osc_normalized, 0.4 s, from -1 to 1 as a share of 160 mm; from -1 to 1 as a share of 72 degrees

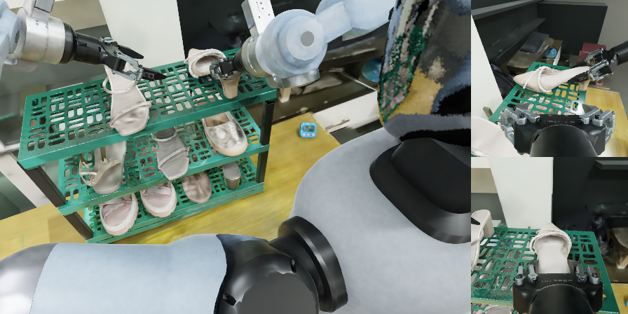R 490 22 511, 81 3 -58, 5 -100 1, 59. L 512 177 547, 18 -81 -56, -98 -22 0, 102. Camera -70 266 887, 59 -29 -75, -44 -90 0

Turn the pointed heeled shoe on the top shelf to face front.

[-0.002, -0.005, 0.036, 0.000, 0.000, 0.000, 0.64, 0.000, 0.000, 0.000, 0.000, 0.000, 0.000, -0.99]
